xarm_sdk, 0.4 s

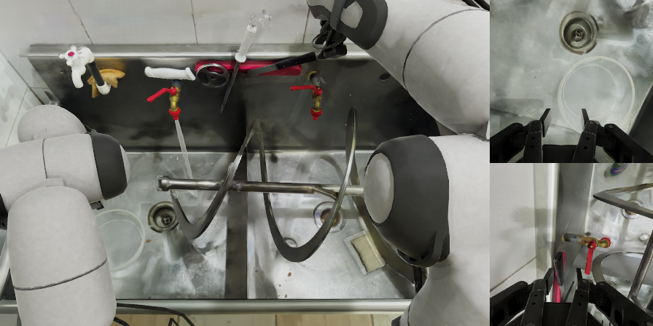R 735 -202 615, 23 17 -96, -97 -9 -25, 38. L 503 481 177, -16 -3 -99, -92 -36 16, 49. Camera 73 3 1250, 47 -1 -88, -1 -100 0
right.set_servo_cartesian([735.0, -201.9, 614.8, -165.6, 8.5, -82.5])
right.set_gripper_position(368)
left.set_servo_cartesian([503.1, 481.5, 177.2, 170.9, 1.8, -69.0])
left.set_gripper_position(476)

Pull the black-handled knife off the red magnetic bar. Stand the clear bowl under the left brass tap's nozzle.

right.set_servo_cartesian([752.8, -196.9, 611.3, -167.2, 11.1, -86.4])
right.set_gripper_position(364)
left.set_servo_cartesian([520.7, 489.5, 155.5, 168.6, 0.2, -73.9])
left.set_gripper_position(485)
